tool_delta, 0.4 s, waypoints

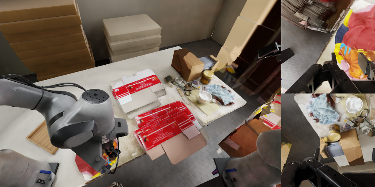R 519 321 470, -1 88 47, -100 0 -3, 87. L -146 612 183, -7 99 -15, -83 2 55, 43. Camera 720, 0 75 66, 100 0 0

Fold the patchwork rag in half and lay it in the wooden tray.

L481483589500500500499
